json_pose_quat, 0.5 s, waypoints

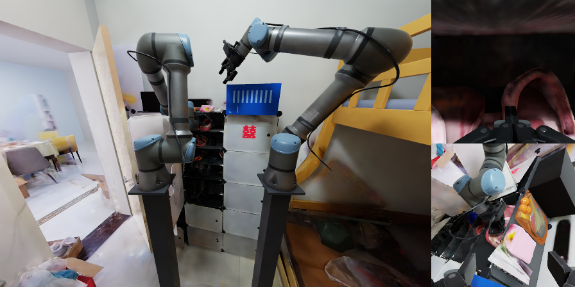R 356 -33 526, 48 57 -67, 67 26 70, 88. L 622 132 201, 97 -24 -11, -24 -97 0, 1. Camera -562 6 387, 95 0 -30, 0 -100 0
{"right": {"position": [0.356, -0.033, 0.526], "rotation": [0.070, 0.456, 0.791, 0.401], "gripper": 0.088}, "left": {"position": [0.622, 0.132, 0.201], "rotation": [0.079, 0.739, -0.089, 0.664], "gripper": 0.001}}

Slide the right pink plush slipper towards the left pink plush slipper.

{"right": {"gripper": 0.087}, "left": {"position": [0.621, 0.138, 0.201], "rotation": [0.085, 0.738, -0.096, 0.663]}}
